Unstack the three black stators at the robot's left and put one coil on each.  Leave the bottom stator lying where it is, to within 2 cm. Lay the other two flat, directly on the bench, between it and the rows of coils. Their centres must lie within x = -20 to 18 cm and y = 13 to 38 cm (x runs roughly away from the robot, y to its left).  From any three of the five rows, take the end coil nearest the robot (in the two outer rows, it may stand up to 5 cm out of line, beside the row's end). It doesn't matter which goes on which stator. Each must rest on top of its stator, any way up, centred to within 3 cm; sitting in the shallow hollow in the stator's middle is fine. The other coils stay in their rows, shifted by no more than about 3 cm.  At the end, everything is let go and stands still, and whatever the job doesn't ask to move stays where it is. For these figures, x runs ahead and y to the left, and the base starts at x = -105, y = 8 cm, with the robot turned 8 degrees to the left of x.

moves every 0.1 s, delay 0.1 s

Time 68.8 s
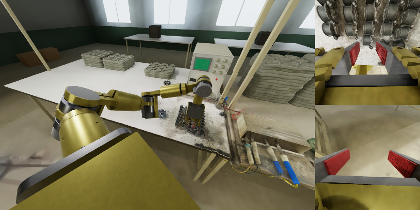C540 R680736247559565548563500422084e570646166 L556653367501600499597499477038e485592375 E550540

L500514500
L500515500
L499510500
L499506500
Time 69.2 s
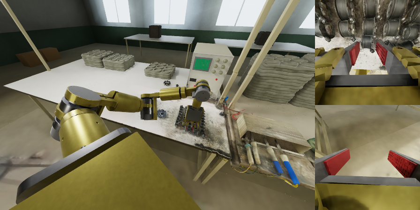C540 R680736247559565548563500422084e570646166 L556659367501600499597499477038e484595374 E550540

L500505500e501507495
L500503500500500500462e501506495
L500502498500500500462
L500500500500500500473
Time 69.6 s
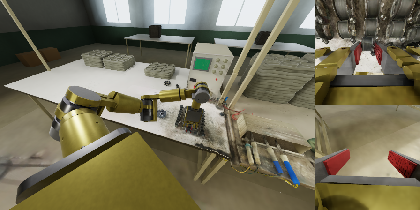C540 R680736247559565548563500422084e570646166 L556661368501600499597499477027e484597373 E550540

L500500500500500500475
L500500500500500500475
L500500500500500500475
L500494500
L499488499
L500486499
